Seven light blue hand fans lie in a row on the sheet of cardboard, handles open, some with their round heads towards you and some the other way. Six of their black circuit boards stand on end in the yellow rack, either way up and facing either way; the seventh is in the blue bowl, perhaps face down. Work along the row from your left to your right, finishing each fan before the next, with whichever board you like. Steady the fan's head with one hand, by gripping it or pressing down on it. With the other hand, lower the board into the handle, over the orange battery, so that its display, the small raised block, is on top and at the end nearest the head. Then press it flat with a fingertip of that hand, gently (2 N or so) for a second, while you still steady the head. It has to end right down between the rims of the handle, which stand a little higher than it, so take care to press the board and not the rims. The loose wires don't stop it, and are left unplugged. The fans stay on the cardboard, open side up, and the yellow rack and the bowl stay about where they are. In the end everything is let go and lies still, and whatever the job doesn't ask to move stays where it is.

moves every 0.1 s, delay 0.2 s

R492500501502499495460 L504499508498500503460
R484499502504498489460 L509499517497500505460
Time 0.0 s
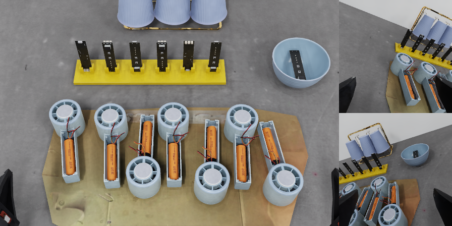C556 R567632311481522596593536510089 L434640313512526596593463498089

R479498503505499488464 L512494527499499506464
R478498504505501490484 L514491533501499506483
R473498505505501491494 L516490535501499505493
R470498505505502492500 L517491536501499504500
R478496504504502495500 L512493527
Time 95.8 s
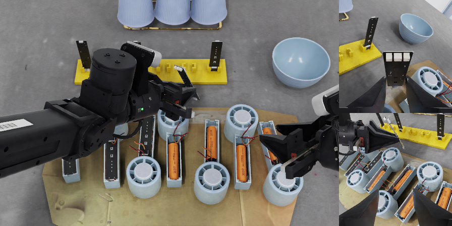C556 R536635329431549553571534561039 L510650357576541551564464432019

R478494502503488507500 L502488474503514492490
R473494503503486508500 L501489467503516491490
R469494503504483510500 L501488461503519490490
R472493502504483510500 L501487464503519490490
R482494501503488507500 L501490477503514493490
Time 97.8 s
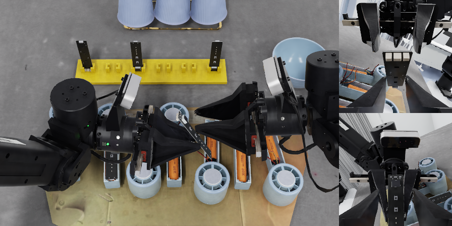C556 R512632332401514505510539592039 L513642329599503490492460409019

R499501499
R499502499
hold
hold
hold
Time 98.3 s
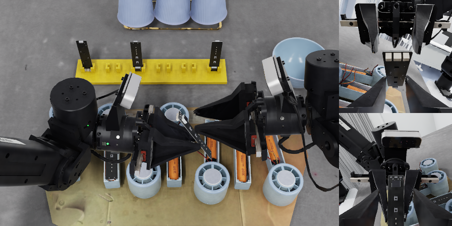C556 R511632332401513504509539592039 L513642328599503490492460409019

hold
R496502499
R493503499500501501500
R493503500
R494503502500502501500
R494502502
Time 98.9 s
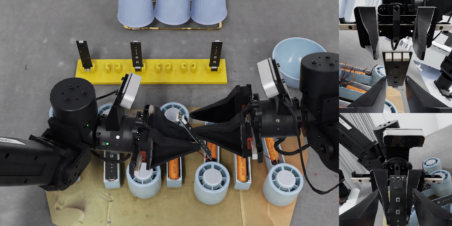C556 R509633331401512503508540591039 L513641328599503489492460409019

R493502502500502501500
R495502503
R497502503
R499501502500502500471
R499501502500501500471
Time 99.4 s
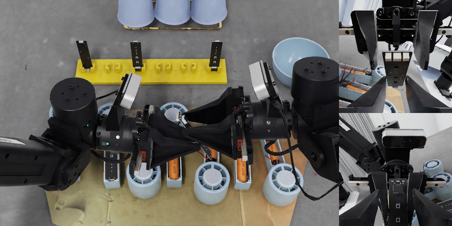C556 R506633331401511504508540591033 L513641328599503489491460409019

R500501502500501500483
R500501501500501500491
R500501501500501500491
R500501501500501500491
hold
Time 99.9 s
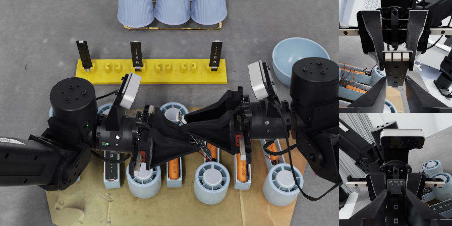C556 R506633332401511504508541591020 L513641328599503489491460409019

hold
hold
hold
L500500500500500500520
L499500500500500500520
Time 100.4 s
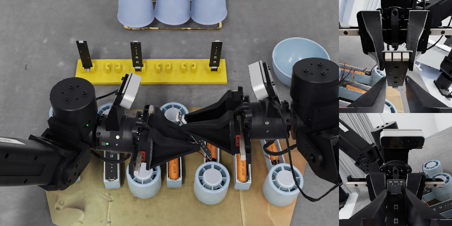C556 R506633332401510504508541591020 L513641328599503489491460409019

L497500500500500500514
L495500501
R502499499 L487500502
R504499499 L480500501
R506498500498506496490 L481501502499500502461
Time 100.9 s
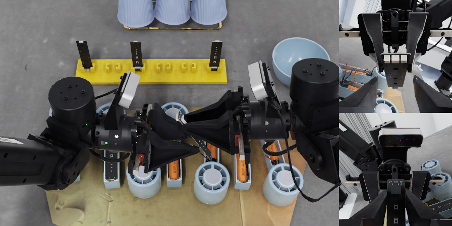C556 R506634332401511505509541591020 L511641329599503490492460409038

R506496501496512493490 L486502503499499505461
R504495504495516491490 L490505505498498507476
R502497505494517490490 L492507509498498507500
R500499507493518490490 L494510513498497507500
R498499508493518490490 L495510515499497508500
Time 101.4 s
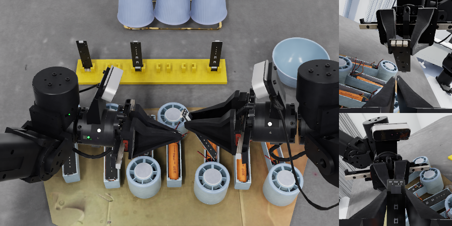C556 R508632333405522521529543585020 L505641332599510492497459409000

R497501510494519490490 L496510517499498508500
R497501510494519491490 L497511518498499508500
R496505511494519491490 L497513519498499508500
R496507512494518491490 L497513519498500508500
R496511512494519490490 L498512519498501508500
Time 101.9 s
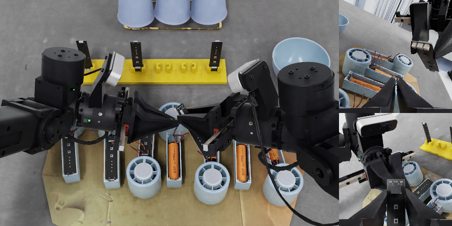C556 R506634336419540543558544568020 L505645341598521495505459409000

R496515512494519490490 L498513519497501509500
R497519511494519490490 L497513518497501509500
R498521511494519491490 L497513517497502508500
R498523510494519491490 L496513515497503508500
R499522509495518492490 L496512513496503508500
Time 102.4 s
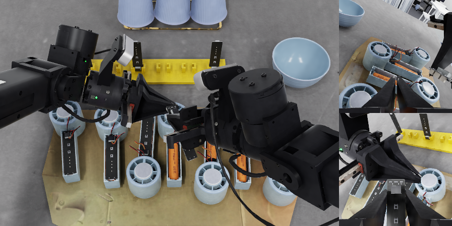C556 R503642340441556558581538545020 L505649351594533494509459409000

R501514507497513495490 L497509506497502505500
R502511506498511495490 L497509503497502504500
R500510505498511495490 L498508505497503504500
R500511504497510495490 L497507504497503504500
R502509504498509496490 L497507502497502503500
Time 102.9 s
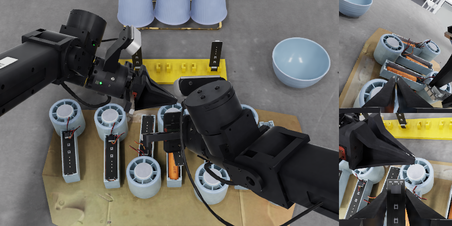C556 R502651342460565564592530526020 L504652356590541489509458410000

R502507503498509497490 L497507501497502503500
R501506502498509496490 L497507501497502503500
R502506502498508496490 L497507500497502503500
R503506502498508496490 L497507500497502503500
R503506502498508496490 L498507500497503503500
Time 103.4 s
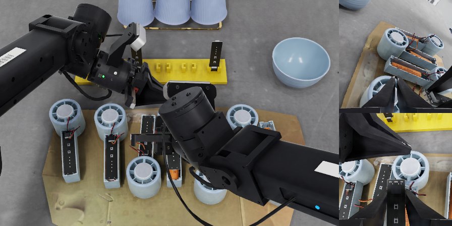C556 R501655343472570565596525513020 L504654357588546485508457410000

R502503502499506498490 L498505498497502502500
R502501502500503499490 L498504497
R502498502 L499502498
R502498502 L499502499
R501498502 L499502499
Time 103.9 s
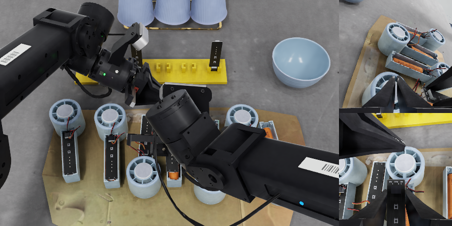C556 R502657343478573565597523507020 L504655358586548483507456411000

R501498502 L499501499
R501498502
hold
hold
hold
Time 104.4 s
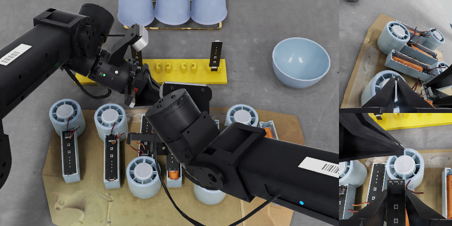C556 R502657344479572566597522507020 L503656358586548482507455411000

hold
R501506500502501501490 L501508501
R502511500504502501490 L503517502
R501512500503501501490 L502518501
R499509500 L501514500
R498506500 L500510501
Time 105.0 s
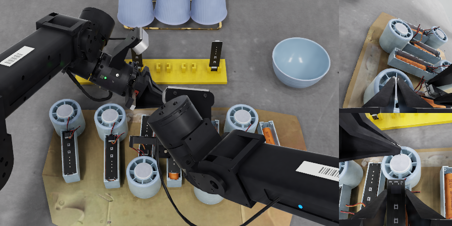C556 R503660344480570568597522505020 L504660358586548482507454411000

R499506500 L500510501
R499505499 L499511501
R499504499 L497514502
R499503499 L497514501
R500502499 L497513501500499504500
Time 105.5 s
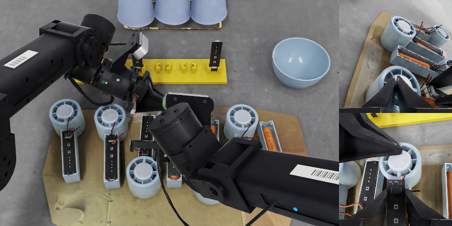C556 R503662344480570569597523506020 L504661358588544481504454411000

R501502499 L497513501501499505500
R501502499 L497513501501499505500
R503502499 L497514501500499506500
R504502499 L497514501500499506500
R505502499 L497513501500499506500
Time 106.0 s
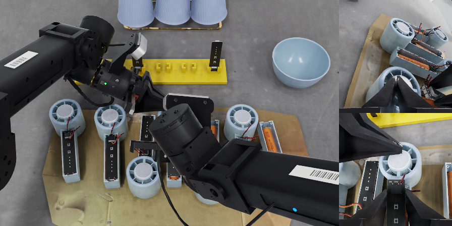C556 R503662344480570569597523505020 L504661358589543481503454411000

R503501499 L497513501500499506500
R503501499 L497512501500499506500
R502501498 L496512501500499506500
R502502498 L496512501500499505500
R502502497 L496512501500499505500
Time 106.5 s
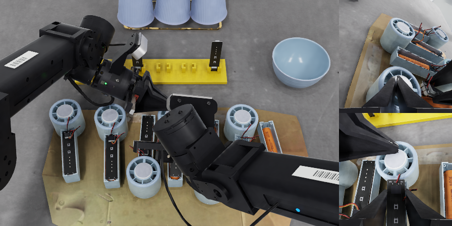C556 R504663344479569569597524505020 L504661358588543481503454411000

R502503496 L496512501500499505500
R502503495 L497512501500499505500
R502504495499501495490 L497512501500499505500
R501505495498502491490 L496512501500499505500
R501505496497502487490 L496512501500499505500
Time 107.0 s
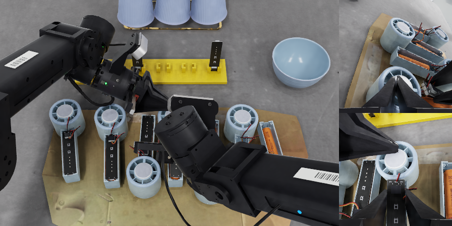C556 R504663343480569569597523505020 L504661358588543481503454411000

R500506497496503487490 L496512501500499505500
R500506498495503488490 L496512501500499505500
R500506499495502489490 L496512501500499505500
R500506498494501492490 L496512501500499505500
R500506498494500495490 L496512501500499505500
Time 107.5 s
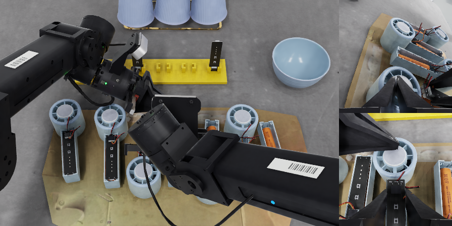C556 R504664344498576565600503500020 L504661358588543481503454411000

R500504498496500498490 L496512501500499505500
R500503498 L496512501500499505500
R499502498 L497512501500499505500
R499503498 L496512501500499505500
R499502498 L496512501500499505500
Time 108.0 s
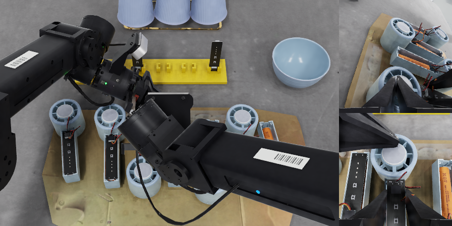C556 R504665343500578563600500499020 L504661358588543481503454411000

R499502498 L496512501500499505500
R499502499 L496512501500499505500
R499502499 L496512501500499505500
L496512501500499505500
L496512501500499505500
L497512501500499505500
L496512501500499505500
L496512501500499505500
R500501499500500500514 L496512501500499505500
R500500499500500499508 L496512501500499505500
L496512501500499505500
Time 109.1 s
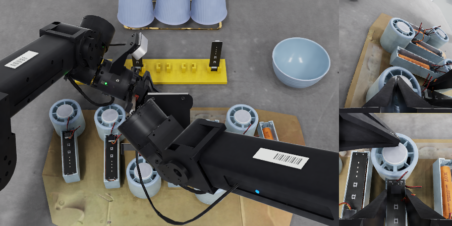C556 R503666343500579562600500500025 L504661358588543481503454411000

R501497502 L497512501500499505500
R501497503 L496512501500499505500
R501497503 L496512501500499505500
R501498502 L496512501500499505500
R501494501 L496512501500499505500
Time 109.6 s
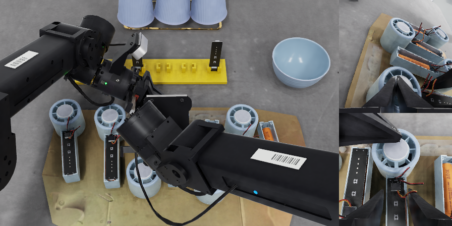C556 R503666343500579562600500500028 L504661358588543481503454411000

R501490501 L496512501500499505500
R501493495 L496512501500499505500
R501497489 L496512501500499505500
R500502489499500500473 L496512501500499505500
R500503493499500500473 L496512501500499505500
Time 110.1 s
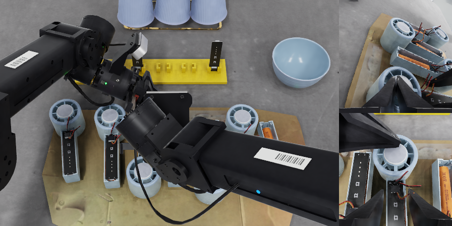C556 R503664342500578562600499500027 L504661358588543481503454411000

R501505497500500500487 L496512501500499505500
R501507498 L496512501500499505500
R500508498 L496512501500499505500
R500508498 L496512501500499505500
R501509497 L496512501500499505500
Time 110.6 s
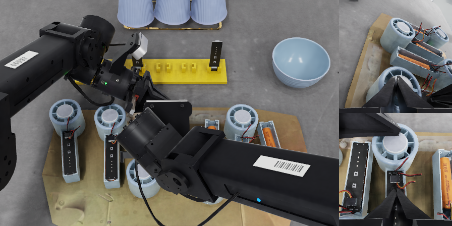C556 R504666340500578562600500500000 L504661358588543481503454411000

R501511496 L496512501500499505500
R501514494 L496512501500499505500
R502515493496499500500 L496512501500499505500
R502514492496499499500 L496512501500499505500
R502514492495499499500 L496512501500499505500
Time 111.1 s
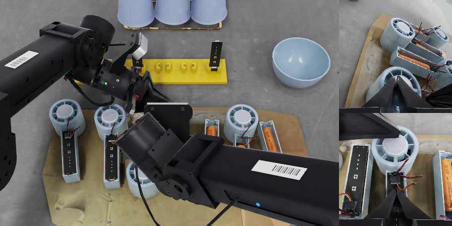C556 R503666341500575566600501499000 L504661358588543481503454411000

R502514492494499499500 L496512501500499505500
R502514492494499499500 L496512501500499505500
R502514492494499499500 L496512501500499505500
R501513492495498499500 L496512501500499505500
R502513492495498499500 L496512501500499505500
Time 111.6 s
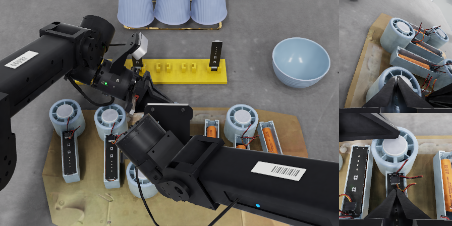C556 R503666341500575566600501498000 L504661358588543481503454411000

R502512492495498499500 L496512501500499505500
R501512492494498499500 L496512501500499505500
R501513492494498499500 L496512501500499505500
R502512492494498499500 L496512501500499505500
R501512492494498499500 L496512501500499505500
R501512492495498499500 L496512501500499505500
R501512492495498499500 L496512501500499505500
R501512493495498499500 L496512501500499505500
R501512493495498499500 L496512501500499505500
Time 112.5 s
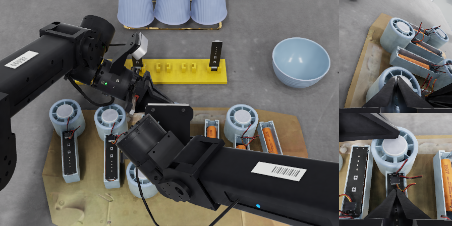C556 R503667341500575566600502498000 L504661358588543481503454411000

R501512492495498499500 L496512501500499505500
R501498495495498499500 L497509501500499505500
R500484497494498498500 L497507501500499505500
R500479497496498498500 L499496499500499505500
R500473501 L500485498500499505500
R499478503503501501539 L500478499500499503500
R499484504503501501539 L501471498
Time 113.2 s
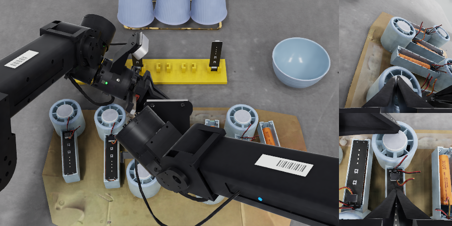C556 R504664339501580560600499500000 L504661358586548482506456410000

R499490503503500501528 L496461495503496495500
R498490504503500501509 L490453493509493494500
R498490505504500501500 L485451490511492494500
R498489505504501501500 L483455486510494494500
R499491504503501501500 L484460483508495494500
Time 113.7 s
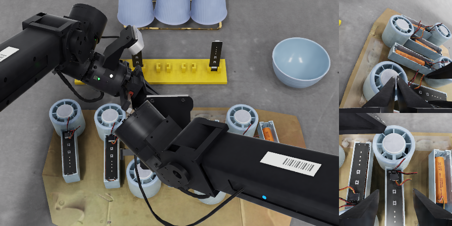C556 R504662339501580560600499500039 L497651355583555495519464409000

R499494503 L485462479507496494500
R500497502 L486463475507497493500
R500498501 L486463472507497493500
L493470482505499493500
L495472479505500494500
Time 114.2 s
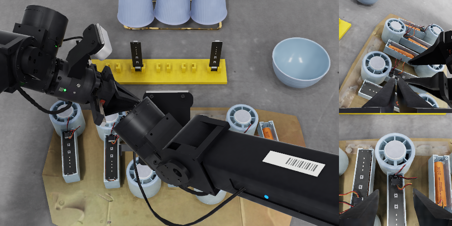C556 R503660340500579562600500500039 L488642346582556508528473408000

L492474471505499494500
L490469465507498494500
L496473478506500494500
L498477476505500494500
L495480468505499494500
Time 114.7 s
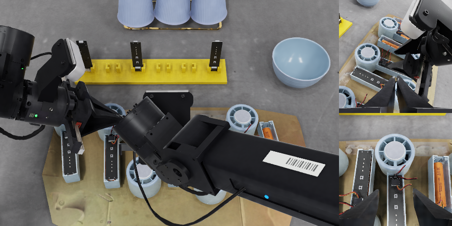C556 R503660340500579562600500500039 L482636334581556518534480408000

L494476462507499494500
L499479475506500494500
L501484474506500494500
L501488466507499495500
L500486460508498495500
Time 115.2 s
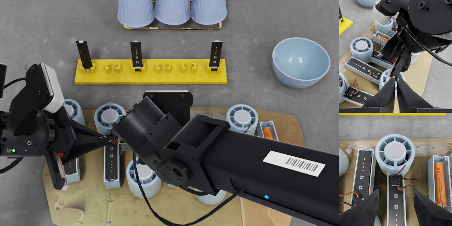C556 R503660340500579562600500500039 L477635321578556528541488409000

L504494463510496495500
L509502465513494496500
L510498478510496495500
L507488492506499494500
L507484496503503493500
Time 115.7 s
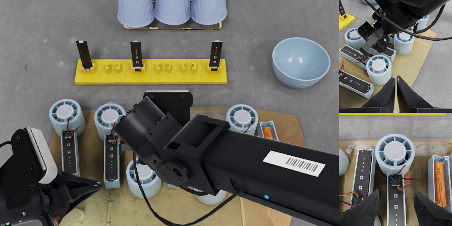C556 R503660340500579562600500500039 L476639308573553544551501414000

R498493512502500500500 L507486494502505494500
R495486524503499500500 L508486493501505494500
R494487534507498501500 L508486493501505494500
R494493535510497500500 L507489494501505495500
R491494536513497500500 L505492496501504497500
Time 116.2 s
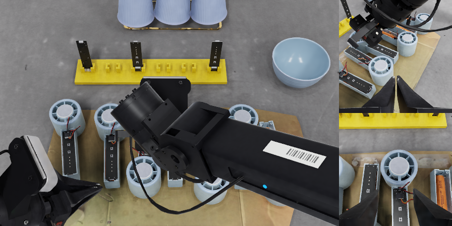C556 R502654349498574567600502501039 L477637308575550544550500414000

R488492538514497501500 L502495497
R487492539514498501500 L501497499
R487493540514498501500
R491497526509498500500
R489498526510499500500
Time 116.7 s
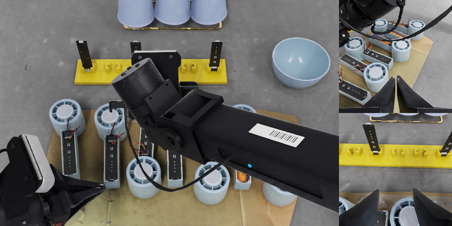C556 R497651365495560580600502504039 L478635307577548543548500412000

R484499530514500500500
R484501531514500500500
R485505526514501499500
R485506523514502500500
R486508518513502500500
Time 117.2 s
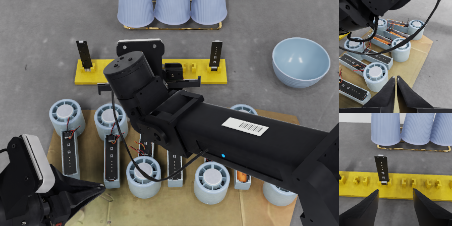C556 R491651377496544590600500505039 L478635307577548542548500412000

R488506512509501500500
R492505510508501500500
R494506509508501500500
R495509508507501499500
R495509507506501499500
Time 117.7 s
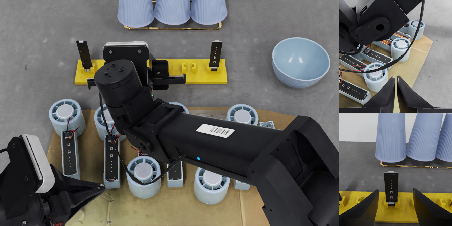C556 R486653383499529596600499501039 L478635307577548542548500412000

R495507506505501500500
R496508506505501500500
R496508506505501500500
R497508504503501500500
R497506502
